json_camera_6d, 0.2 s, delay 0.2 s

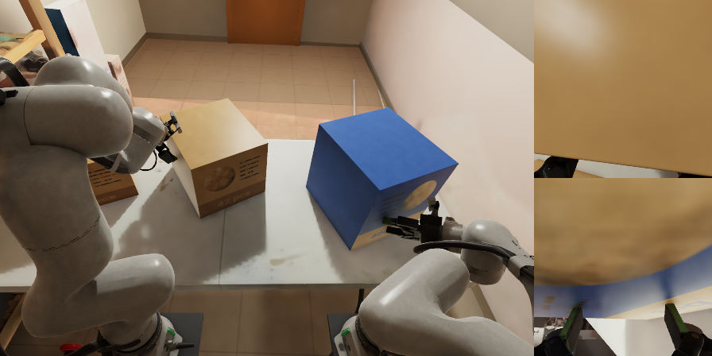R 396 158 987, -83 -11 54, 44 46 77, 91. L -364 -106 1103, 21 24 95, 48 82 -31, 90. Camera 919, 5 -69 -72
{"right": {"position": [0.396, 0.158, 0.987], "rotation": [0.334, -0.883, 0.329, 0.444, 0.455, 0.772], "gripper": 0.091}, "left": {"position": [-0.364, -0.106, 1.103], "rotation": [0.853, -0.519, -0.053, 0.480, 0.820, -0.312], "gripper": 0.090}}

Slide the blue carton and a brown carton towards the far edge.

{"right": {"position": [0.400, 0.160, 0.986], "rotation": [0.334, -0.883, 0.330, 0.441, 0.456, 0.773], "gripper": 0.091}, "left": {"position": [-0.365, -0.106, 1.104], "rotation": [0.853, -0.520, -0.053, 0.480, 0.820, -0.313], "gripper": 0.090}}
